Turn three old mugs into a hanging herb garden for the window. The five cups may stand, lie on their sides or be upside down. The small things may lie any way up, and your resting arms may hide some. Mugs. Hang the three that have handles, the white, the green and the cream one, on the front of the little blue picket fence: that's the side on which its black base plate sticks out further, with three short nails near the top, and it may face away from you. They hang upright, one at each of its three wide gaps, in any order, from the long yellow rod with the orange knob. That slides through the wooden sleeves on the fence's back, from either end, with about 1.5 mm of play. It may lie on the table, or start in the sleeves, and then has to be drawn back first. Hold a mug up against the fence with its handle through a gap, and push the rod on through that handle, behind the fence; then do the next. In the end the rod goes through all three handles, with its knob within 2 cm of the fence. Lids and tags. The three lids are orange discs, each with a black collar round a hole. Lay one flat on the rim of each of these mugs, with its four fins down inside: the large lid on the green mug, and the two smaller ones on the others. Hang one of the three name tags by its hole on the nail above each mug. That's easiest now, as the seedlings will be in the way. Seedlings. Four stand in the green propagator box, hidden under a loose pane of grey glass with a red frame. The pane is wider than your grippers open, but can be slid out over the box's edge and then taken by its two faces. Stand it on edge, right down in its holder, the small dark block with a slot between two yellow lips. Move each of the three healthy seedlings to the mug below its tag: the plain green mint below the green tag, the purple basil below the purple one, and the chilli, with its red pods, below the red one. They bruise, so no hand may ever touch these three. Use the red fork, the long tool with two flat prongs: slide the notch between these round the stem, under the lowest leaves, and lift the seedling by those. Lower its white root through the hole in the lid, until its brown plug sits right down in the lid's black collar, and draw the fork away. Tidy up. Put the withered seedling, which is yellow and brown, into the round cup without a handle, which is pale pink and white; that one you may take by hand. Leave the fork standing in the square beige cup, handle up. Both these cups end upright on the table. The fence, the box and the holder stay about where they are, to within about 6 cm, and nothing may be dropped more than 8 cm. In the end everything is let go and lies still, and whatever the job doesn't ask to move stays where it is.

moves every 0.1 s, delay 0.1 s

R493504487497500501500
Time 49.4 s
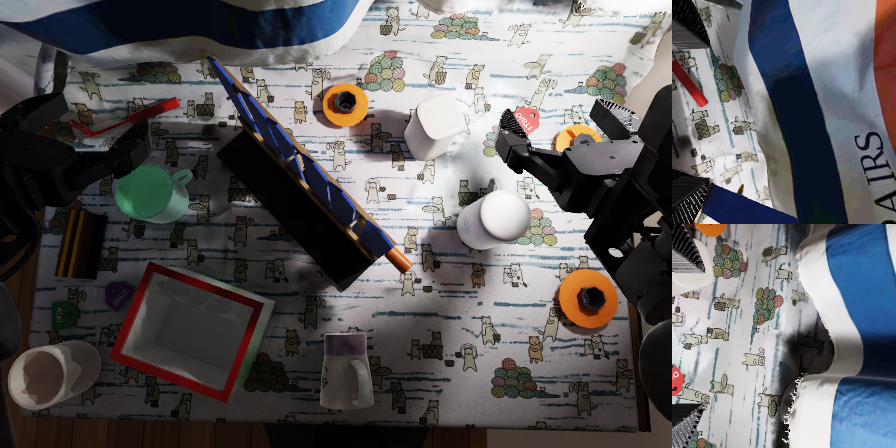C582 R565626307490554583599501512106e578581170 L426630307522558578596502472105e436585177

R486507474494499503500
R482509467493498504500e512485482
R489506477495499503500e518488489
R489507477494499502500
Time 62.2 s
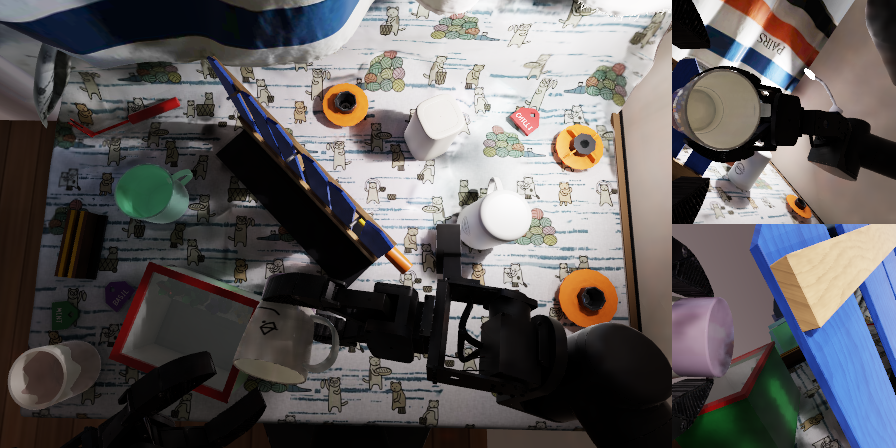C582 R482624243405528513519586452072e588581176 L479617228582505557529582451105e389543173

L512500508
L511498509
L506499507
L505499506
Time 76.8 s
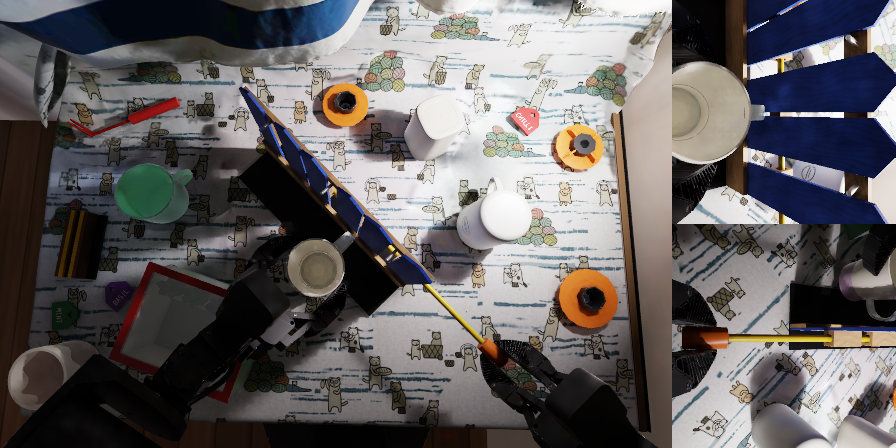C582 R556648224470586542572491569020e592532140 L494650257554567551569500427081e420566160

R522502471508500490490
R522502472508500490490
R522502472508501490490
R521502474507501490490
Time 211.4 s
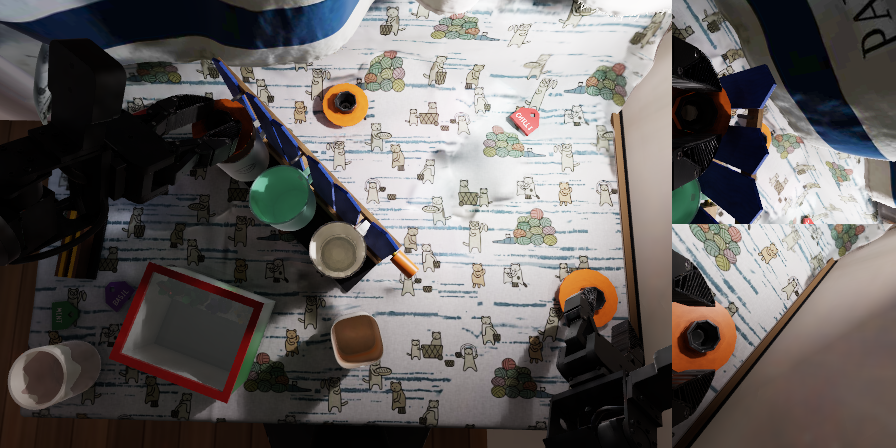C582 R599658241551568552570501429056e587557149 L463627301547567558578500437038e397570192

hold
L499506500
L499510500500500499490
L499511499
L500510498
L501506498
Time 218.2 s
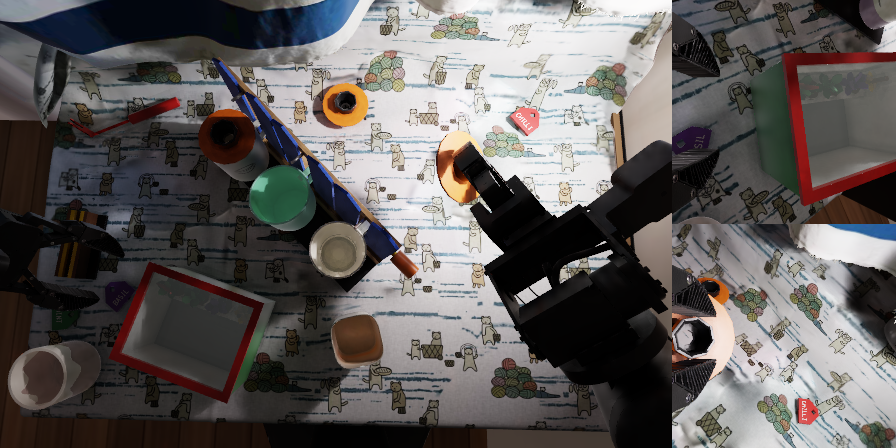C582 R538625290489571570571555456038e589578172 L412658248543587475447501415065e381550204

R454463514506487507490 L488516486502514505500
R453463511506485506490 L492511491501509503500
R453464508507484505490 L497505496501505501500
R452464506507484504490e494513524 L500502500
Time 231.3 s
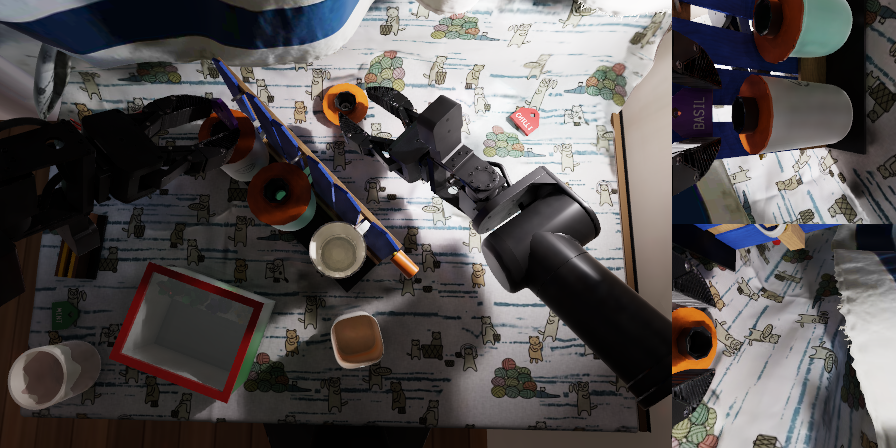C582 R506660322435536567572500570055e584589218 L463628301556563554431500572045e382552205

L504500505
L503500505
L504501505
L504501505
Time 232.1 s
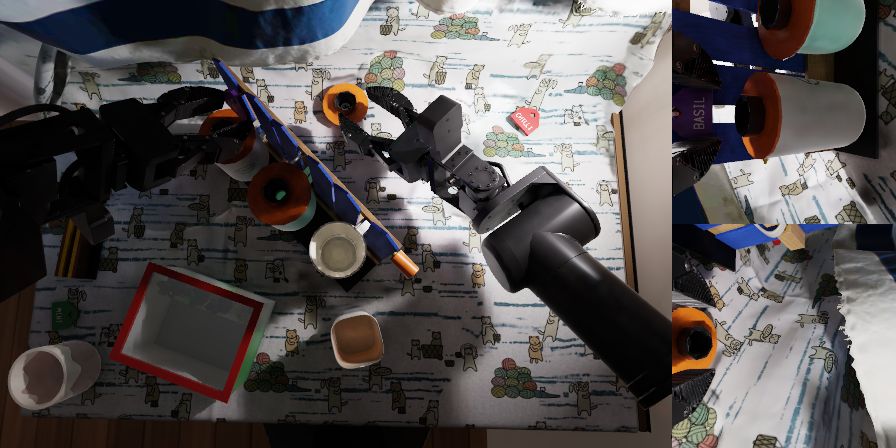C582 R506660322435536567572500570055e584589218 L466629305556562554431500572045e385556207

hold
hold
hold
L499500500500500500520
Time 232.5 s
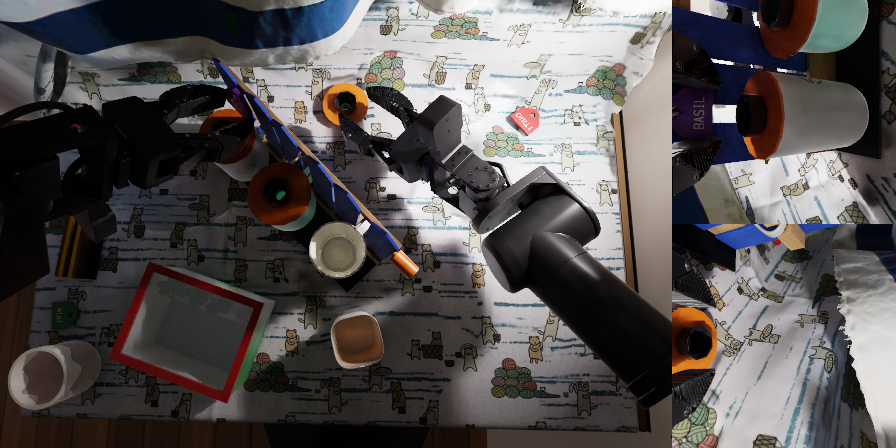C582 R506660322435536567572500570055e584589218 L466629305556562554431500572045e385557207

L499500500500500500520
L499500501500500500518
L500500501501500500508
hold
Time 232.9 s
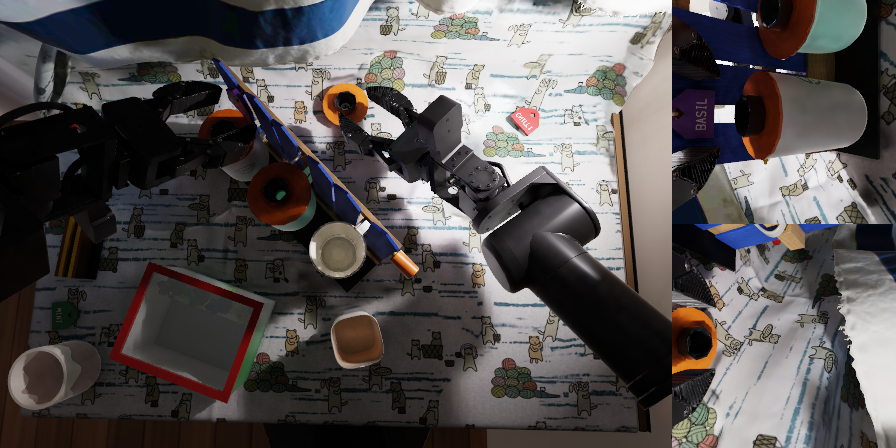C582 R506660322435536567572500570055e584589218 L466629305557562554431500572063e385557207

hold
hold
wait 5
R497506504
R494511508
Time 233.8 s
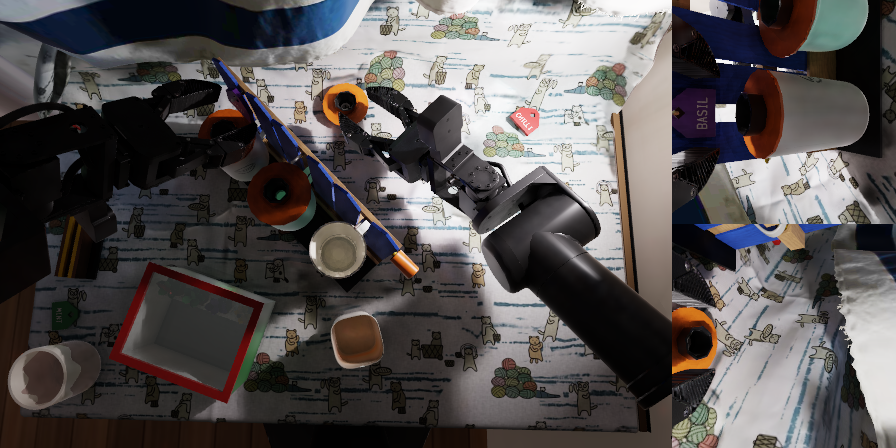C582 R507661322435536567572500570055e583590219 L466629305557562554431500572063e385557207

R494507506
R495505506
R495507506
R493507506
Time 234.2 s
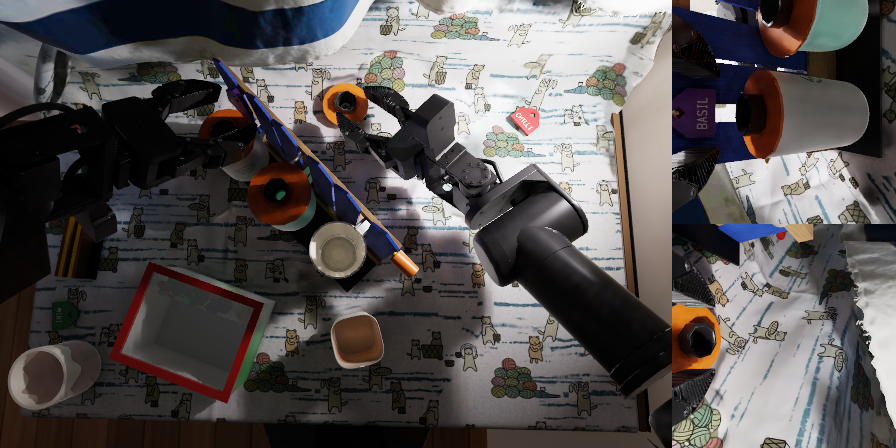C582 R505664325435536567572500570055e579590222 L466629305557562554431500572063e385557207

R495504504
R496503503e499498510
R495504504e498498511
R495505504
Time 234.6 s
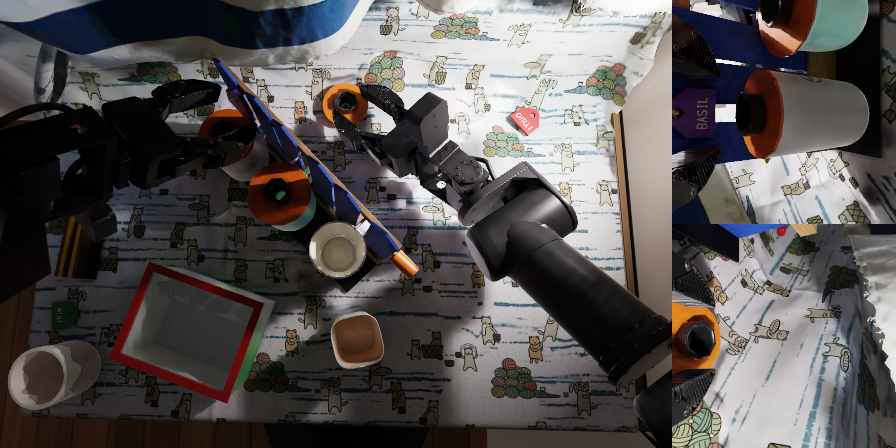C582 R504666326435536567572501569055e576590225 L466629305557562554431500572063e385557207

R495505504
R495503504
R497502502
R498500501
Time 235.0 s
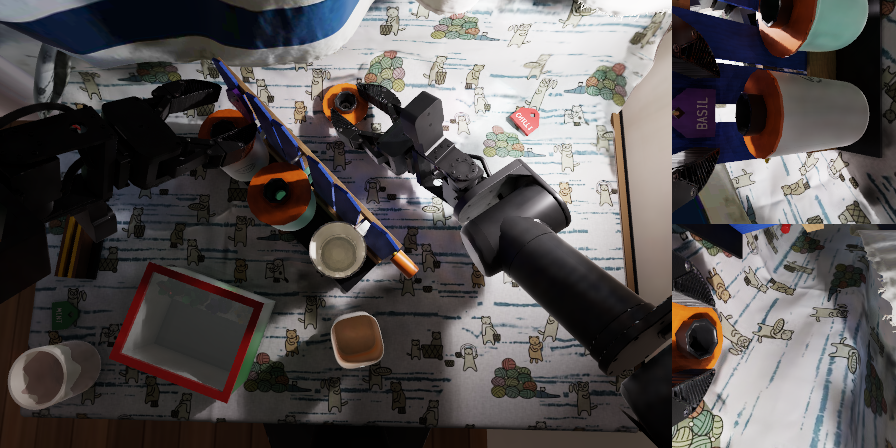C582 R503668328435536567572500570055e574590228 L466629305557562554431500572063e385557207

R498499500500500500460
R497499500500500500460
R498499500500500500460
R499501499500499500464
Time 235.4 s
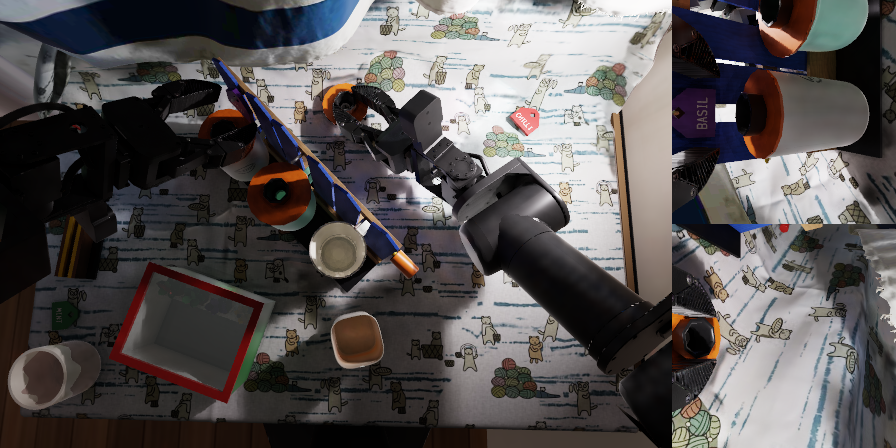C582 R503668328435536567572500569037e573590228 L466629305557562554431500572063e385557207

R499500499500499500464
R499500500499500500464
hold
hold
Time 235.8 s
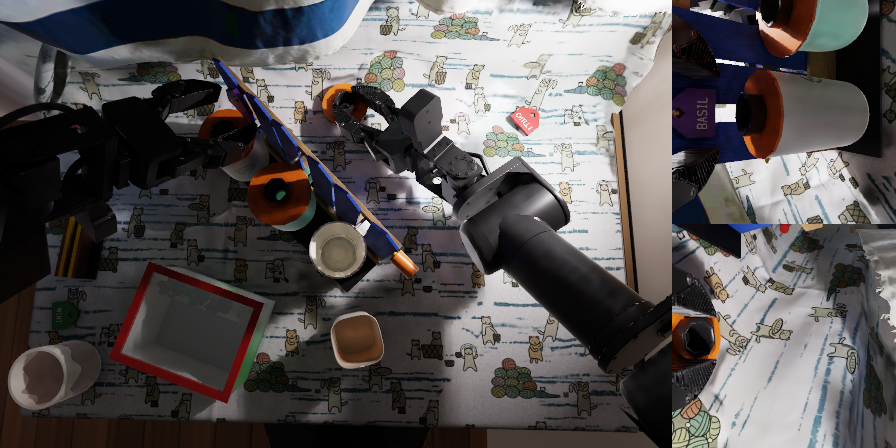C582 R503668328435537567572501570037e574590228 L466629305557562554431500572063e385557207

hold
hold
R499495499 L497498497
R499490498 L494497495
R498482497501500501490 L491493492
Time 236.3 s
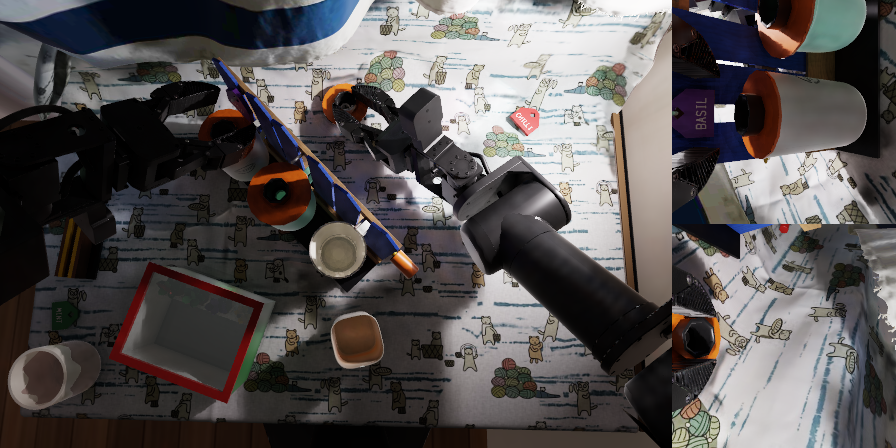C582 R503666328435537567572501569037e576589226 L465629304556562555431500572063e384554206

R497477496502499502490 L490491490
R504465487504500509490 L485489485
R512456480507502514490 L482488481
R516456474509501516490 L475501474495501504500
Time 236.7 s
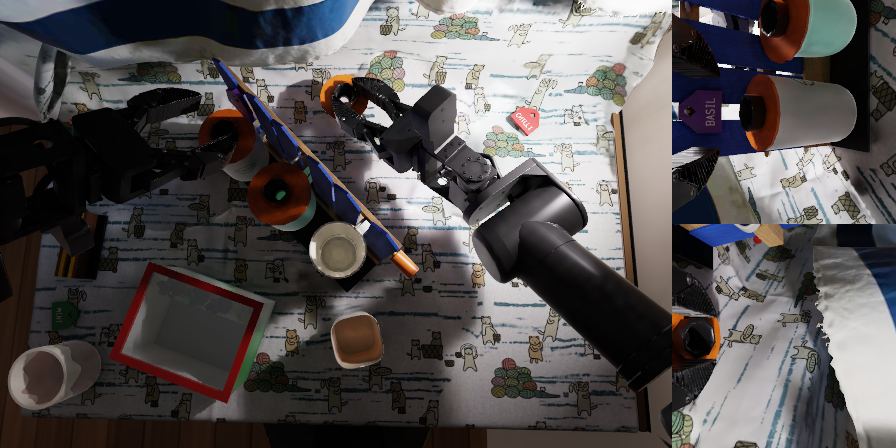C582 R503654325433528569572504569037e582589221 L460625300556561555430500572063e380546204

R516454474510500517490 L471514468491501507500
R516454475512500515490 L466519466487500509500
R515454475514500513490 L463520464485499510500
R512455473513500512490 L460516468486497511500
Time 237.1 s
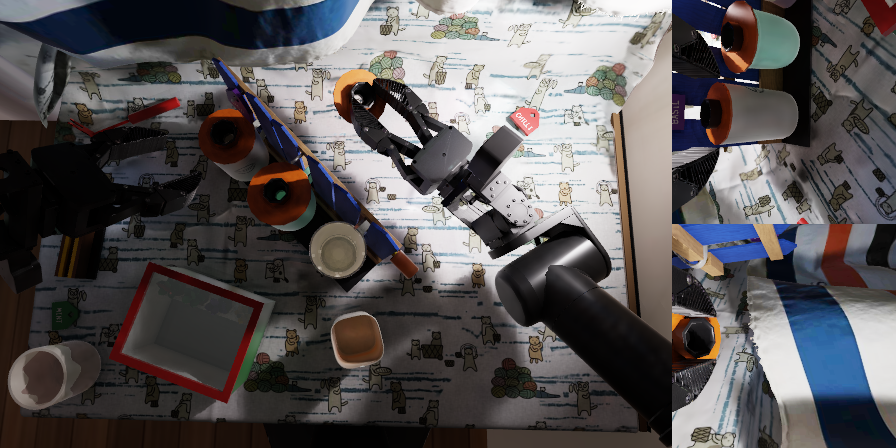C582 R509634314429500571570508570037e587589210 L447631287549574545430503572063e376535202

R511457473511501512490 L460515469485494511500
R508455470509498515490 L461514469486490509500
R507455468507496517490 L460513470487488508500
R505457467511494509490e503497484 L460515468487485507500
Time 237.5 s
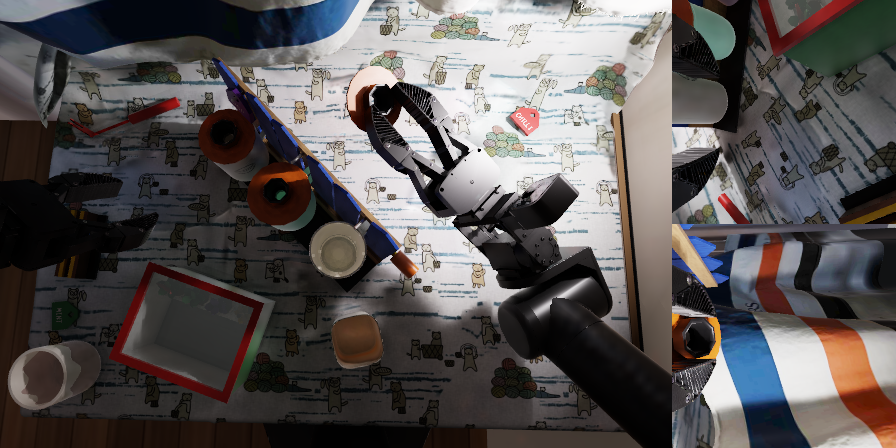C582 R514615303431475568568512573037e588588203 L430638274533589532422506562063e377533195

R502457465517492502490e506496488 L459516470487483507500
R503461464513498504490 L460519467487482507500
R498467460506504507490 L460520469487481507500
R486478453494503510490 L462522468486479505500
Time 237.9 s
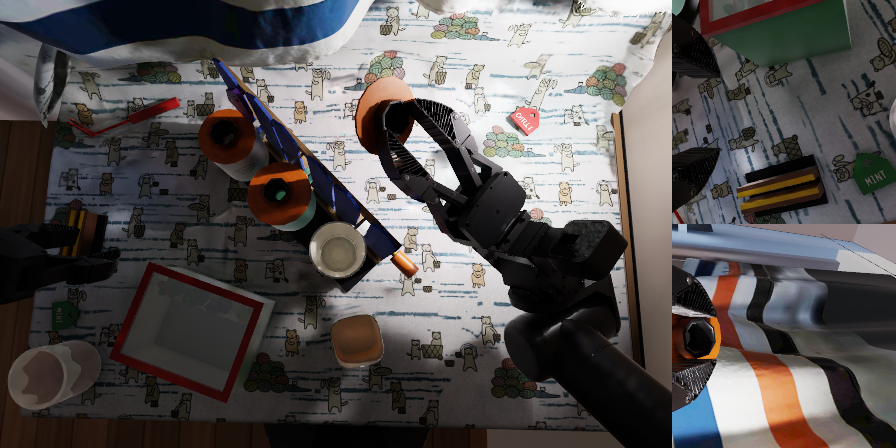C582 R514597286431457558563504577037e590586194 L411647258514597518407507536063e379535190

R480484454486501512490 L463523468486479505500
R471494452486498508490 L464524468486480505500
R467502453487497503490 L464525468485480505500
R468515459486499498490 L467522472485483504500
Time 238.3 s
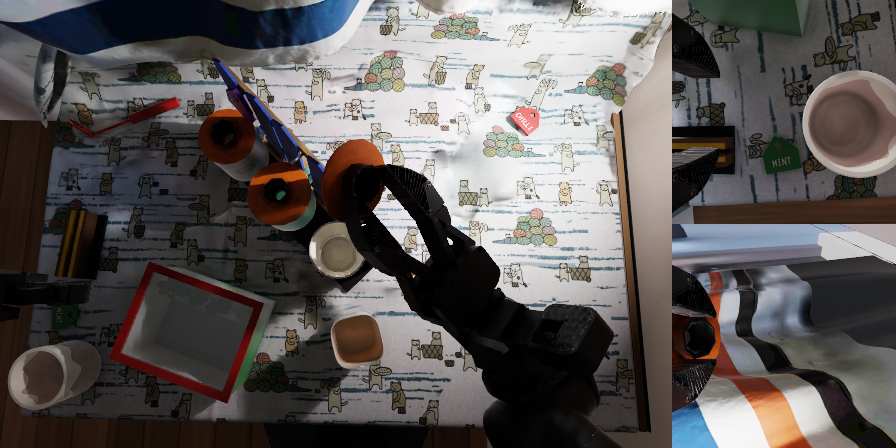C582 R503595268435462566562524575037e589581178 L396657244504600500400504505063e379539191

R469523462486501495490 L470518477487486504500
R478537472484501491490e489484468 L478512485491491503500e499507513
R485546481483500488490e495484474 L486508490493494502500
R496550493484503482490 L494503497497497500500
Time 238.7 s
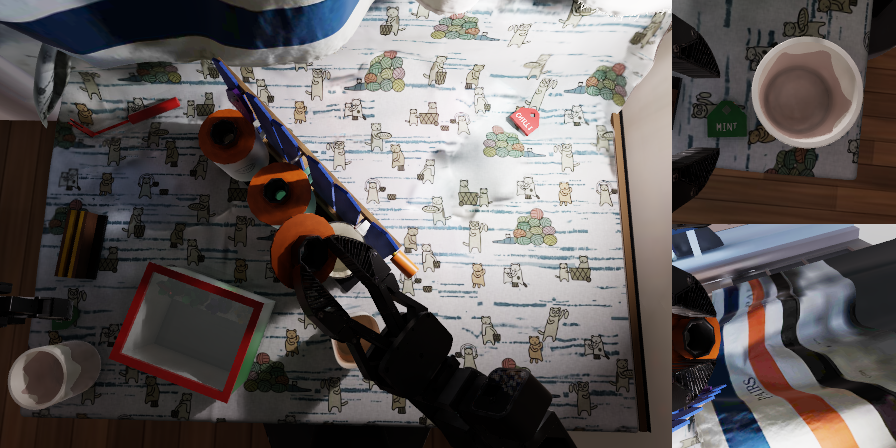C582 R493610256432487572566532568037e586575166 L386663236501599485401500489063e379541196

R500549500485504479490 L498500501
R507540507489507477490
R512534512493508475490
R512522513496508479490
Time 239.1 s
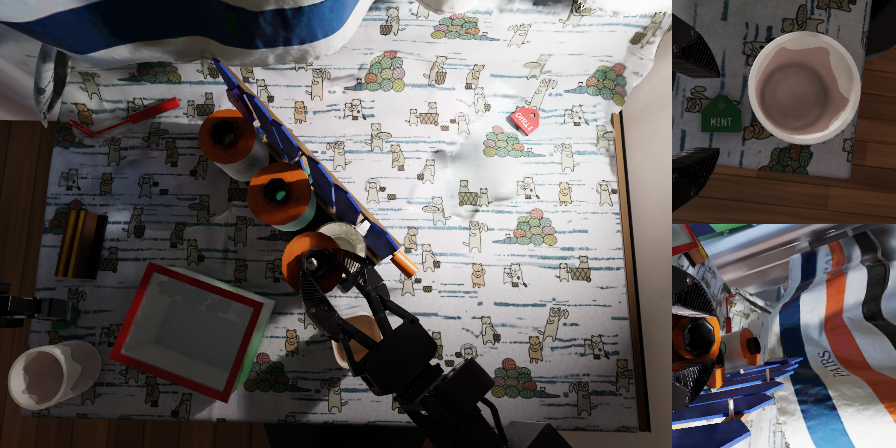C582 R495629257440523577580517558037e585570160 L386663236502599485401500489063e379541197

R512513513498508482490
R508507510499506487490
R506504507500504492490
R503502504500502496490
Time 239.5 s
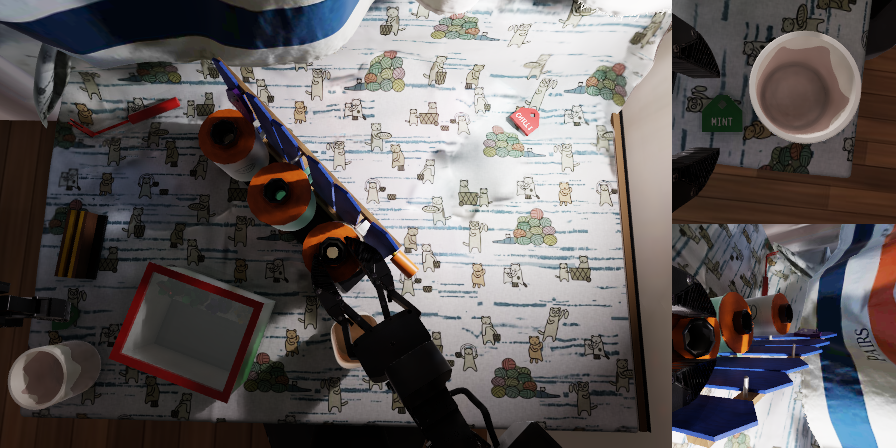C582 R499633261452535580586502551037e583569157 L386663236502599485401500489063e379541198

hold
R499498501
hold
hold
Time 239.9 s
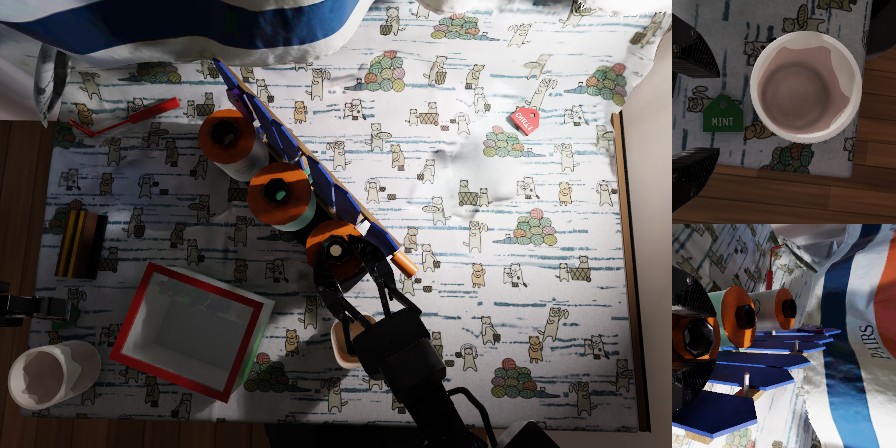C582 R499634261454536581587500550037e582569157 L386663236502599485401500489063e379541198

R500504502
R501508503
R502509503
R501507503
R500506502e506506509
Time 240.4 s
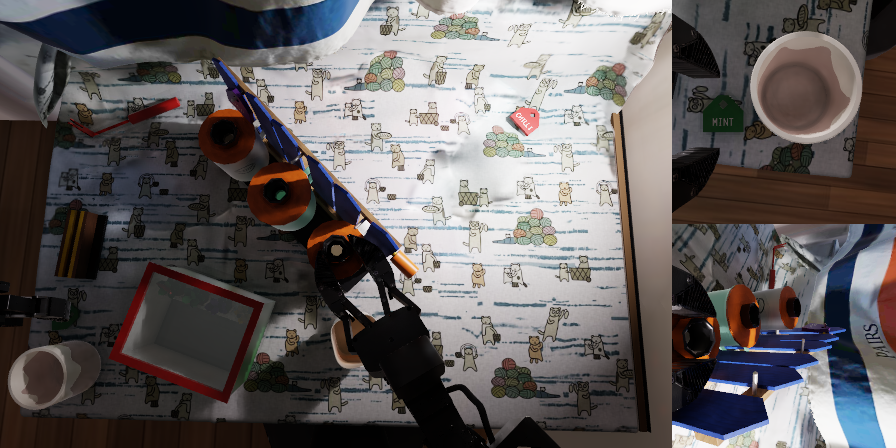C582 R500636262454536581587500550037e582570158 L386663236502599485401500489063e379541198

R500507502e507506510
R499507501
R500506500
R500503500
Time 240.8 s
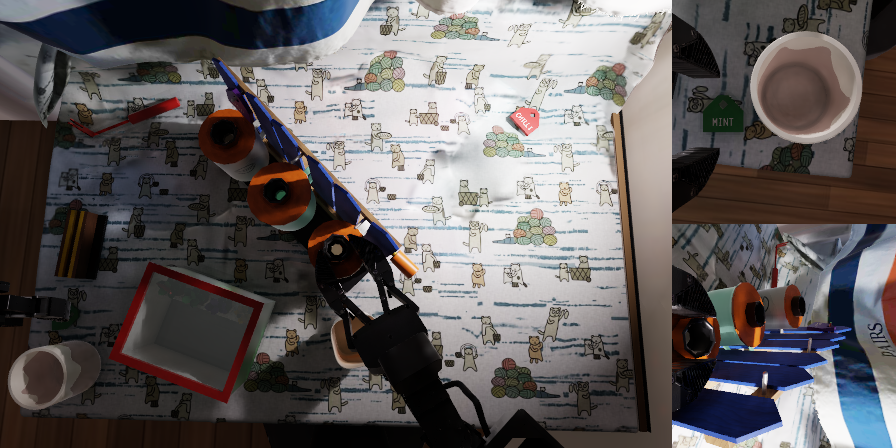C582 R500639262454536581587500550037e583572160 L386663236502599485401500489063e379541198

hold
R500500501500500500514
R500500501500500500508
R500500501500500500506
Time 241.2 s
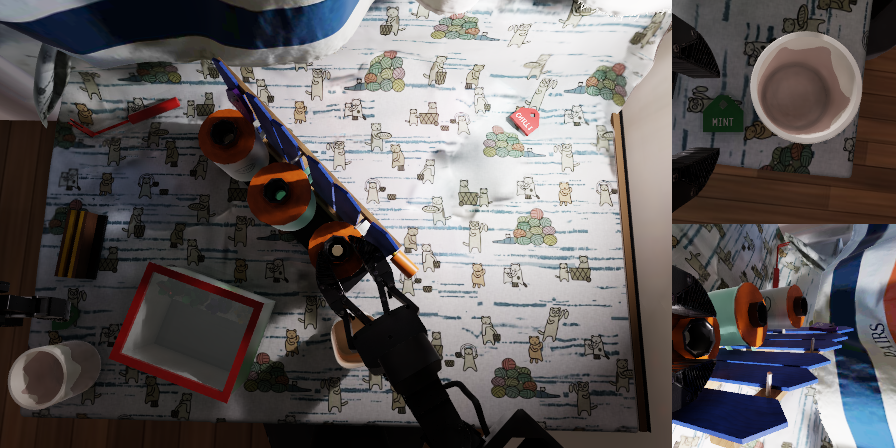C582 R500639262454536581587500550043e583572160 L386663236502599485401500489063e379541198

hold
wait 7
L500506499
L500513498
L499516497
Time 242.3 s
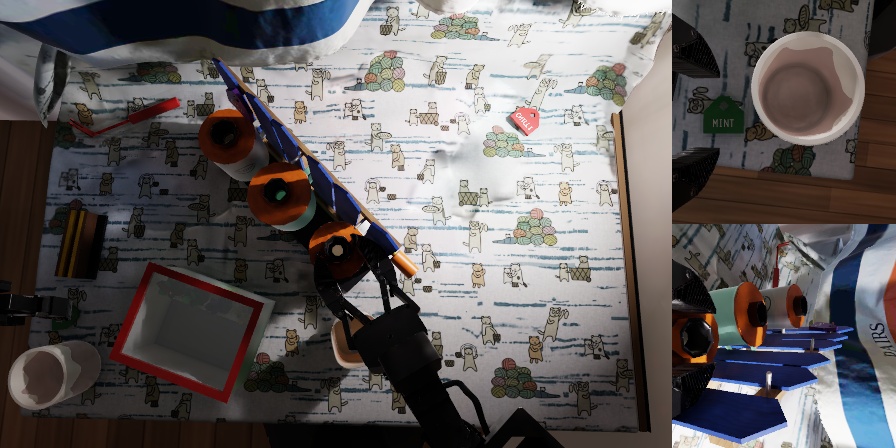C582 R500639262454536581587500550044e583572160 L386665236502599485401500489063e379542198

L499516497
L500515497
L501513497
L501511498
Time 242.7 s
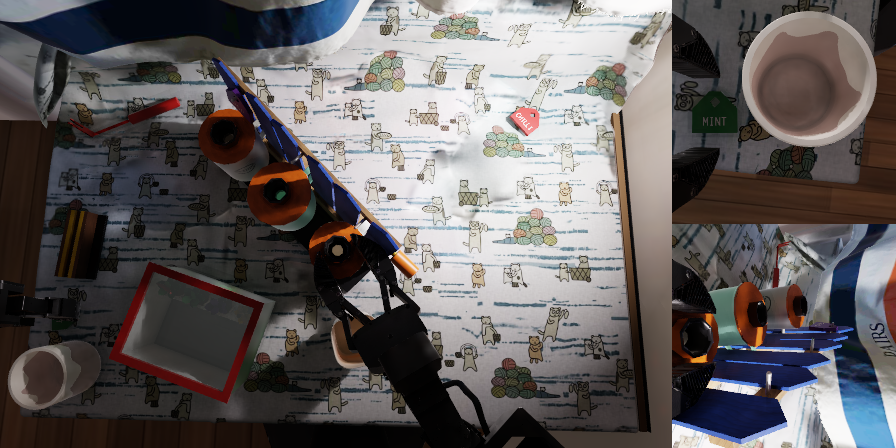C582 R500639262454536581587500550044e583572160 L386670236502599485401500489063e380545199

L500507499
L500506498
L500507498
L501509497
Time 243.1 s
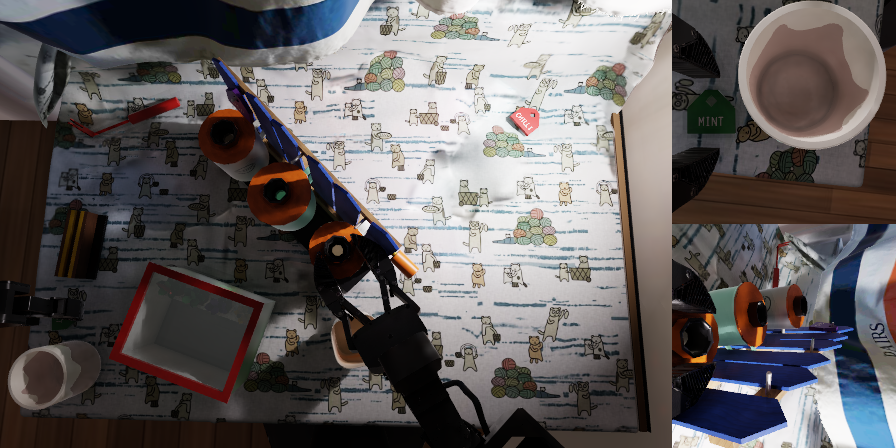C582 R500639262454536581587500550044e583572160 L386673235502599485401500489063e381547200

L501509498
L501506499
L501503499
L500502499
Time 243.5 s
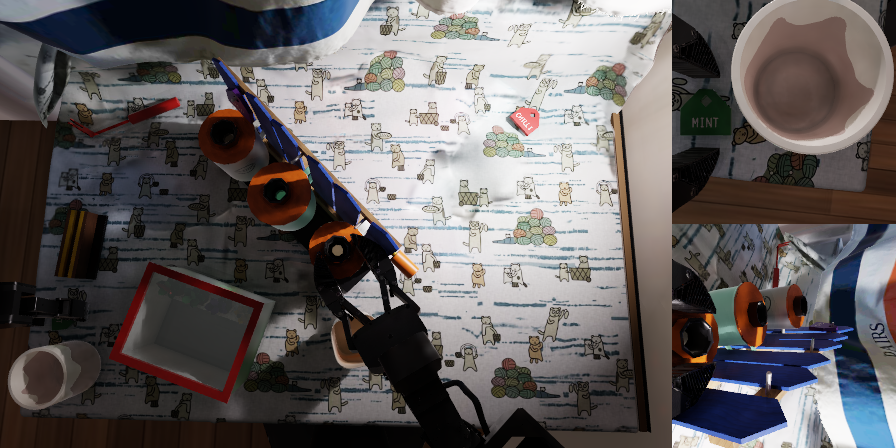C582 R500639262454536581587500550044e583572160 L386675235502599485401500489063e381549200

L500502498500501500460
L500502498500501500460
L501501498500500500460
L503501498500500500460
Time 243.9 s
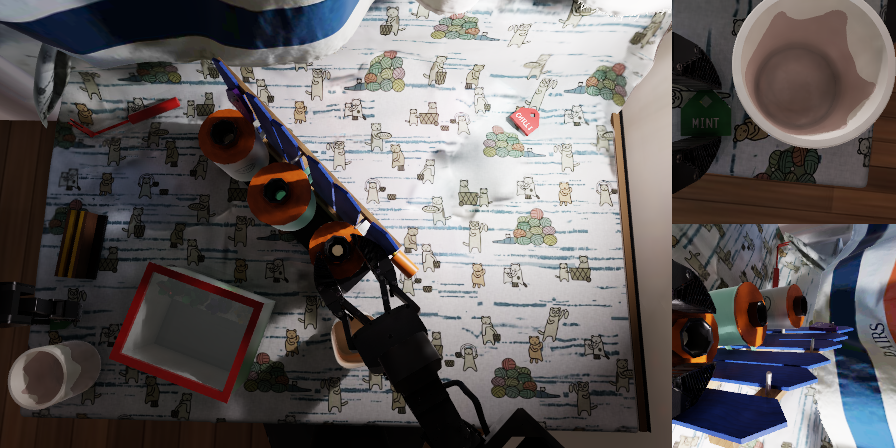C582 R500639262454536581587500550044e583572160 L385675235501599485401500490042e381549200

L503501498500500500460
L502502499500500500460
L502502499
L501501499
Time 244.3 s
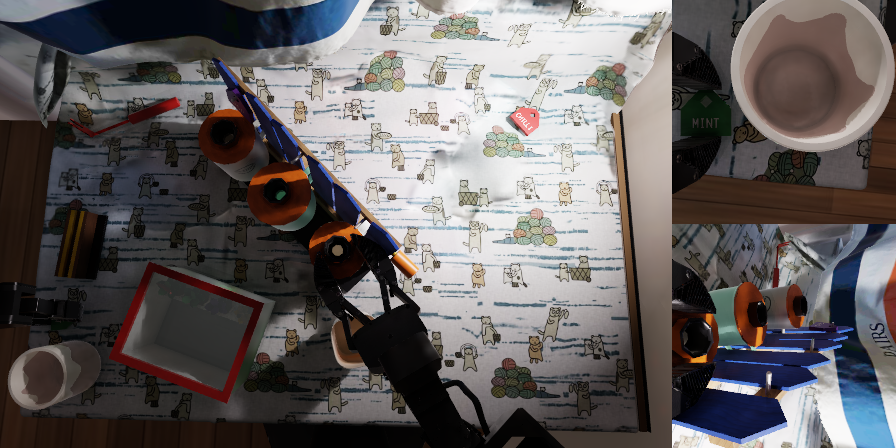C582 R500639262454536581587500550044e583572160 L385675235501599485401500490042e381549200

L501501498
L501502498
L501502498
L501501498
L501501498
L501502498
L501502498
L501501498
R501497497 L502496499
R503494494 L503491499
R506491488 L503484501500500499490
R508489484 L504479501
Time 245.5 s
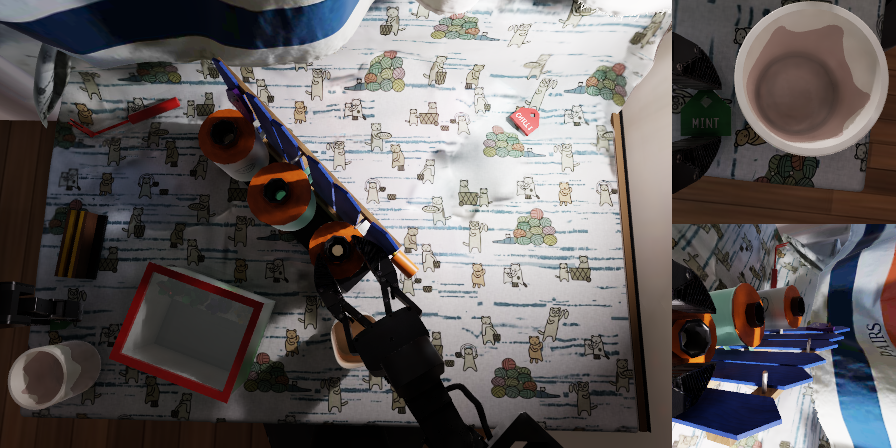C582 R500637261454536581587500550044e584571160 L387673235502599485401501489042e381547199

R515492477506498505500 L517471509502498493490
R522496472511496509500 L531466517504497486490
R538508473514499506500 L535466525506496484490
R547505481518503504500 L536470528507495484490
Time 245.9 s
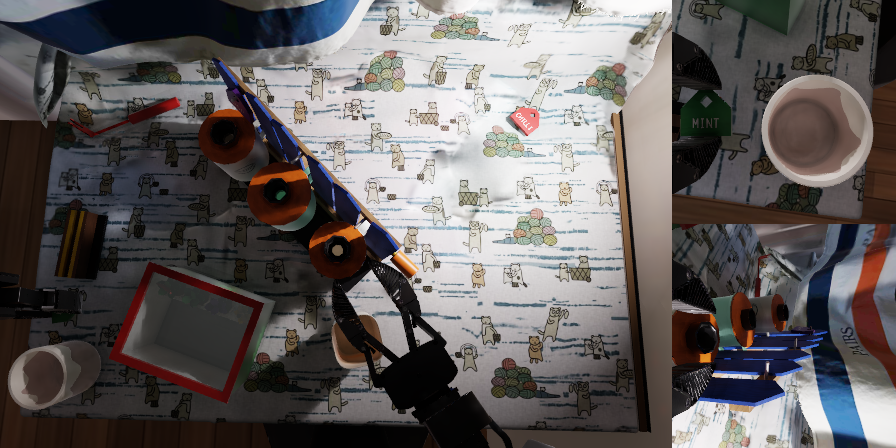C582 R507633252449521584586502551044e590568159 L396661241516598489402515486042e379541198

R550503500514510495500 L538473530508494484490
R550500518509517487500 L538474532508493484490
R545493531505517483500 L539474532509493483490
R542496535500515479500 L539474532510493483490
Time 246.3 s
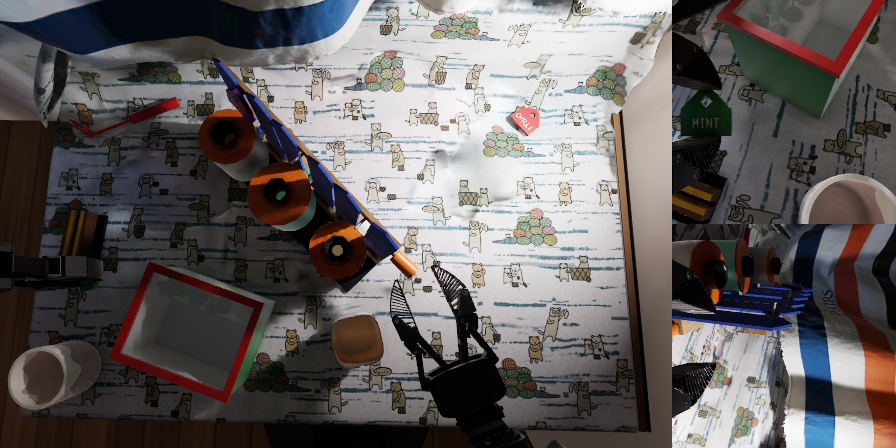C582 R527633255465510593592484536044e590568160 L412649253540592503410540480042e379541195

R540495538496510477523 L541475531510493483490
R538496536492506477523 L542476531510493482490e504508495
R533499533493501476517 L546479526509492482490e506511493
R528504529494497475507 L550484520508492482490
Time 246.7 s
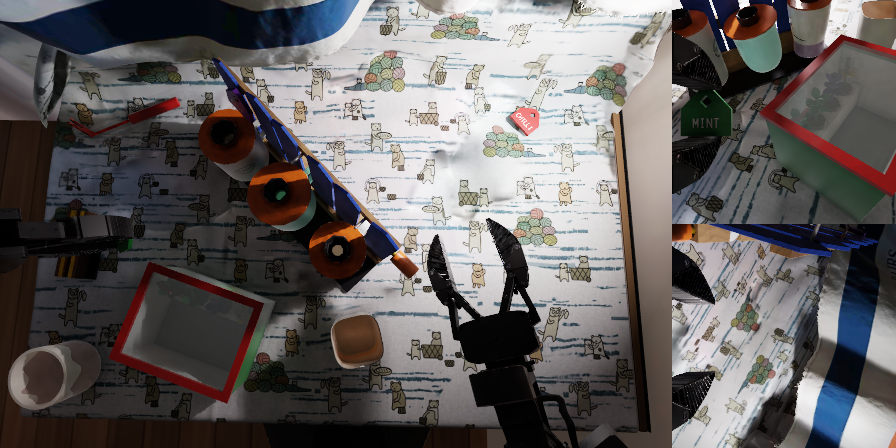C582 R544634271483528594583452529065e590564155 L431637268563575522428567479042e382546191

R524509527489498477500e495505502 L554485516507492481490
R521510529485500480500e488513506 L555485515507491481490
R520507535484502488500 L555486514507491482490
R521508540483503494500 L556486513507492482490
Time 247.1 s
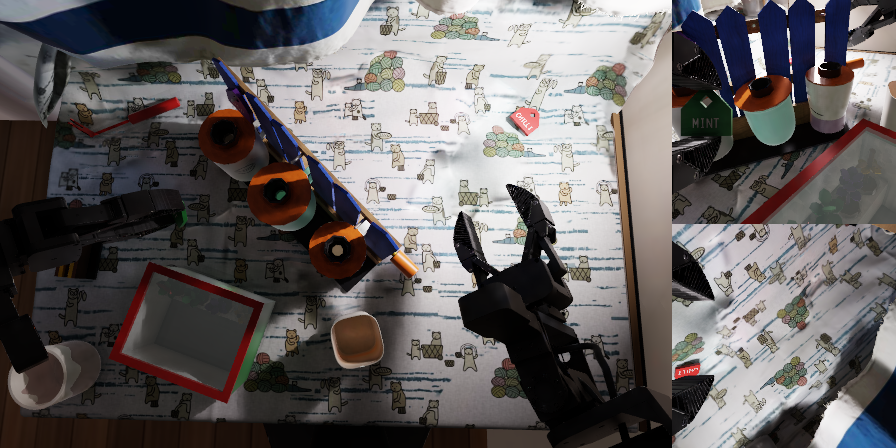C582 R553642281492553584566440544066e588568160 L453631275576553538451585479042e389556186

R524509543483503493500 L556487512507492483490
R525511543483501490500 L557488511507492483490
R522512539480502493500 L551488510505493485490
R520513535477505497500 L544489509504494488490
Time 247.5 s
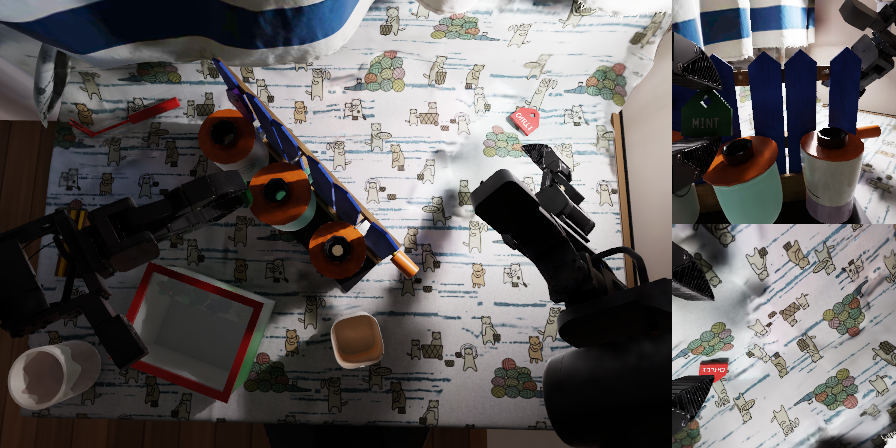C582 R564649294502577563562450560066e588581181 L474626280581530551475595483042e400567181

R521511540477507501500 L531492507503496492490
R525512545478508502500 L523494503502497494490
R531513549478509502500 L511497502502498497490
R532516548477509503500 L505499500
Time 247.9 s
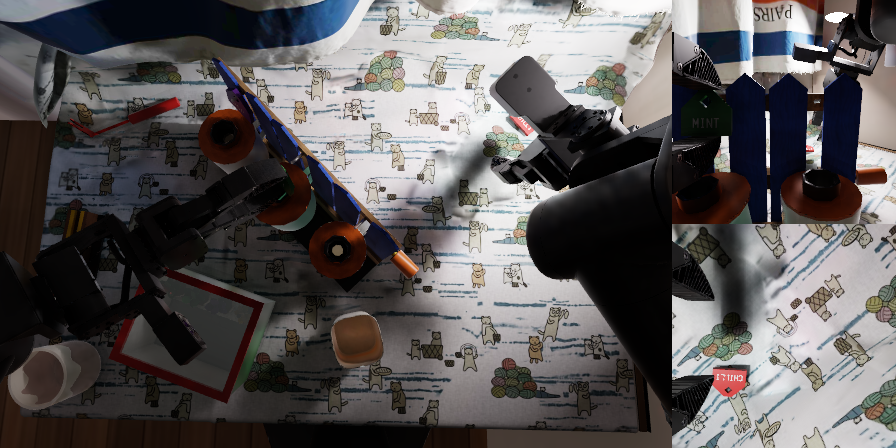C582 R572657307502595530571477567066e590586216 L483624282580521556484598486042e407572179

R531512542480508502500 Le497499502
R528509533482506502500e488479565 Le497499502
R517507522487504502500e485483546
R513505515491503501500
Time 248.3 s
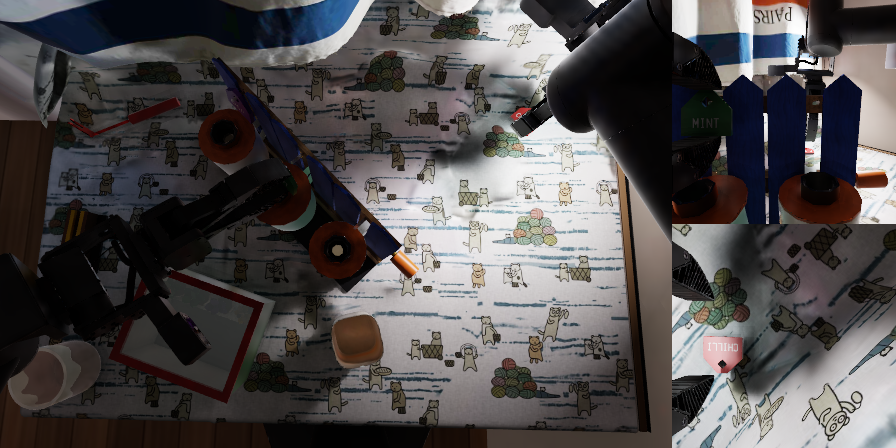C582 R581662319500600506577496564066e588581241 L483624282580521556484598486042e407572179

R506503507495501500500
R504500503
hold
hold
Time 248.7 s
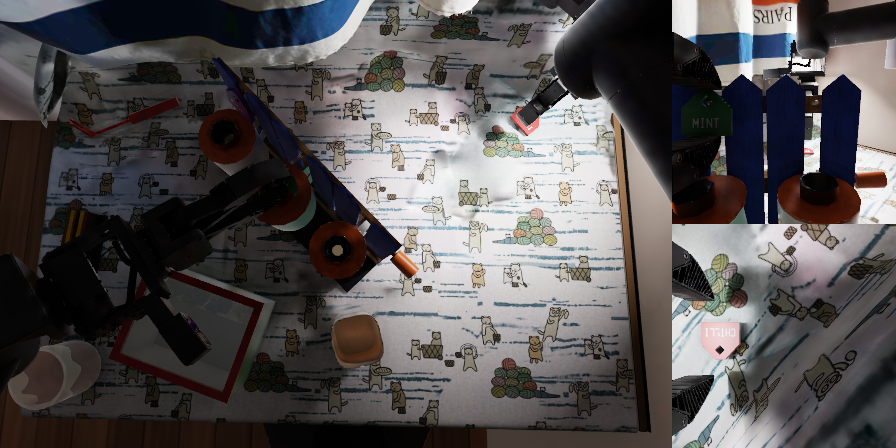C582 R583663322499600500578501563066e585577249 L483624282580521556484598486042e407572179

hold
L501501503
L502501507
L503503508
L504503506
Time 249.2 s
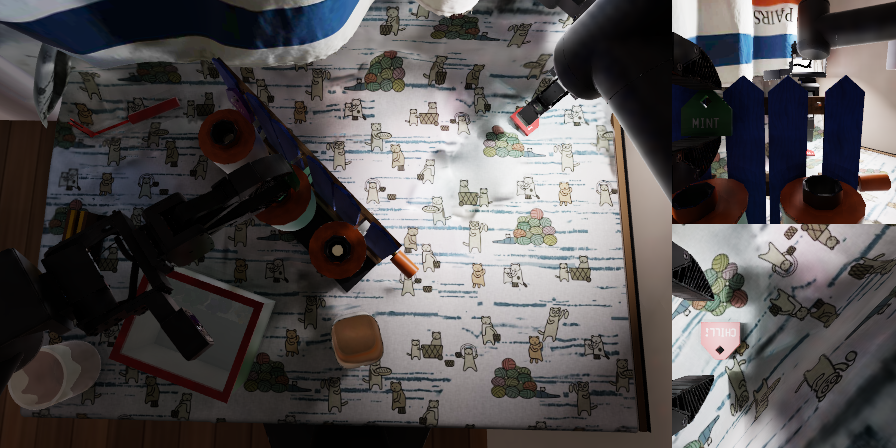C582 R583663322499600500578501563066e585577249 L484624284580521556484598487042e407573181

L505504505
L505504505
L503503504
L503503504
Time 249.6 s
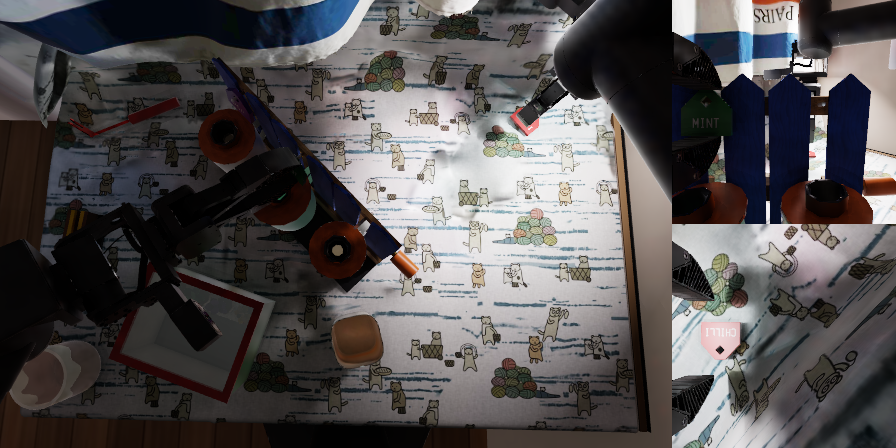C582 R583663322499600500578501563066e585577249 L486624286580520556484598486042e409575182

L504503504
L503503503
L501502502
L500502501
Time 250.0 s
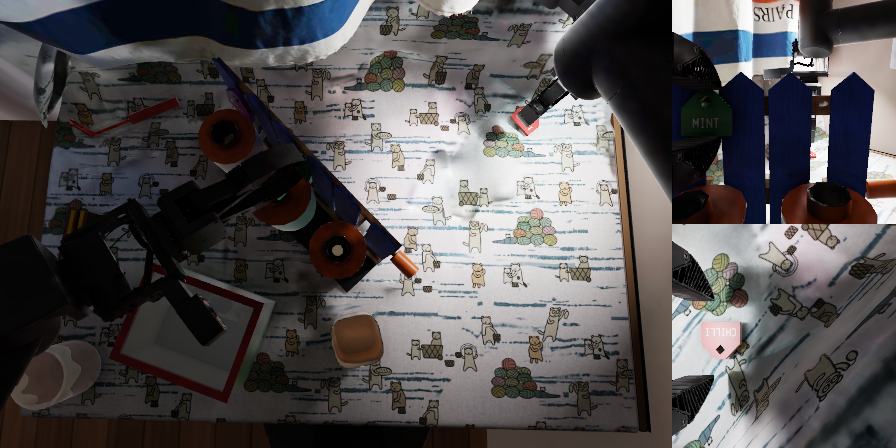C582 R583663322499600500578500563066e585577249 L487625287580521556484598486042e409576183

L499502500
L499502500
L499502500
L499502500
L499502500
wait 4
L500500500500500500523
L500500500500500500523
L500500500500500500520
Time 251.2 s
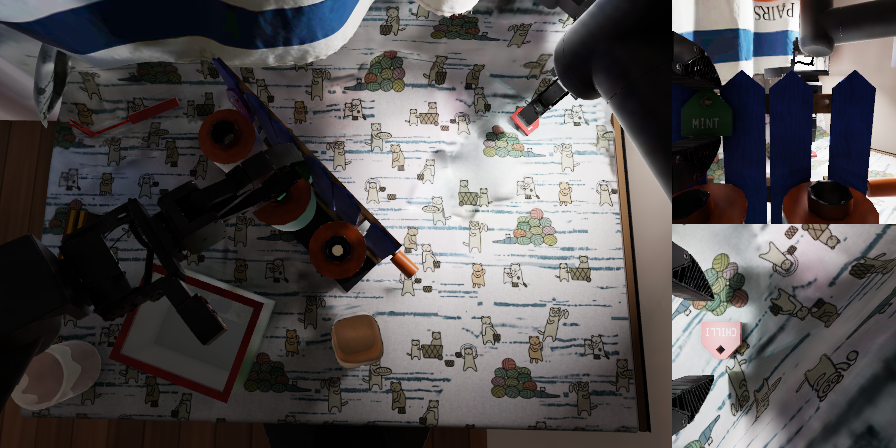C582 R583663322499600500578500563066e585577249 L487625287580521556484598486056e409576183

L500500500500500500508
hold
hold
hold
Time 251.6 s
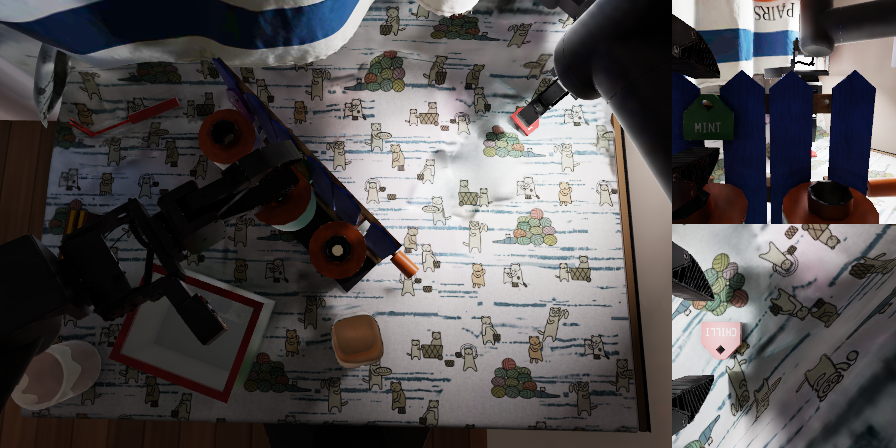C582 R583663322499600500578500563066e585577249 L487625287580521556484598486063e409576183

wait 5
R500506500
R500512500
R499516499
R499516500
R499514500
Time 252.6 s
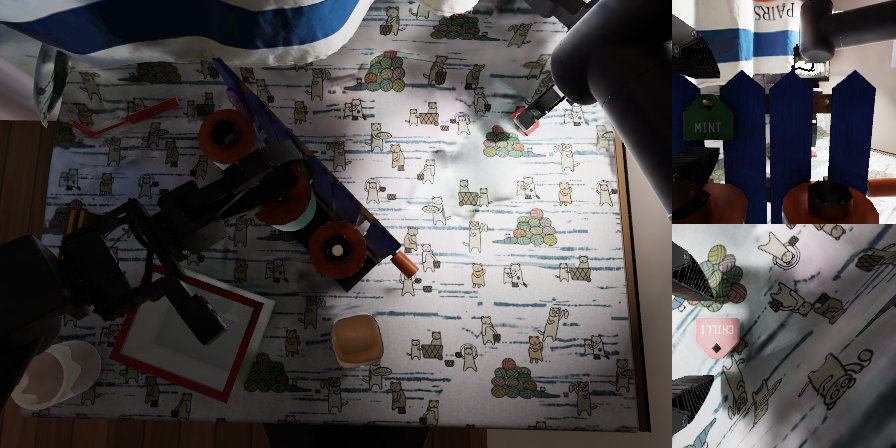C582 R584668322500600500578500563066e584578249 L487625287580521556484598486063e409576183

R498511500
R498508501
R498505502
R498504502
